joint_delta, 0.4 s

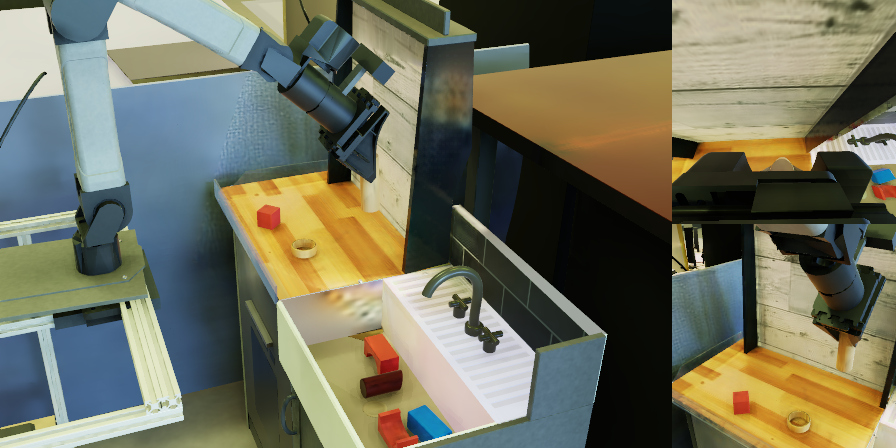R joints 3 90 56 -9 3 4, 404 12 235, 73 -2 -68, -4 -100 -1, 26. Camera -40 -1031 761, 31 82 -48, 93 -36 0

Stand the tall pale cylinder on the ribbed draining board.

R372460495468403412474
